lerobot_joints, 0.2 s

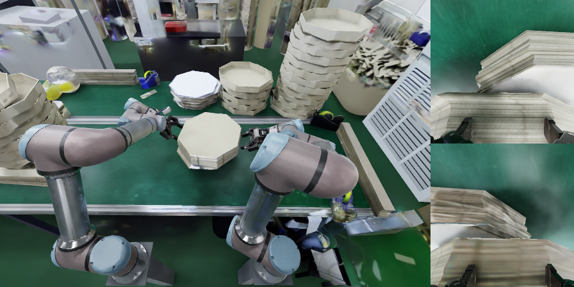R joints 62 -76 112 -102 -38 -118, 555 -210 167, 16 82 -55, -98 19 0, 86. L joints 82 -59 91 -117 -146 96, 621 138 164, -16 -82 -55, 98 -19 -1, 88. Camera -116 -54 970, 63 -1 -77, 0 -100 1
{"right_j1.pos": 62.0, "right_j2.pos": -76.5, "right_j3.pos": 112.0, "right_j4.pos": -102.0, "right_j5.pos": -37.8, "right_j6.pos": -118.2, "right_grip.pos": 98, "left_j1.pos": 82.4, "left_j2.pos": -58.7, "left_j3.pos": 91.2, "left_j4.pos": -117.4, "left_j5.pos": -145.8, "left_j6.pos": 96.4, "left_grip.pos": 100}

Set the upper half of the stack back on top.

{"right_j1.pos": 63.1, "right_j2.pos": -74.3, "right_j3.pos": 109.7, "right_j4.pos": -103.6, "right_j5.pos": -36.6, "right_j6.pos": -116.2, "right_grip.pos": 98, "left_j1.pos": 82.5, "left_j2.pos": -56.4, "left_j3.pos": 86.9, "left_j4.pos": -115.2, "left_j5.pos": -146.2, "left_j6.pos": 97.0, "left_grip.pos": 100}
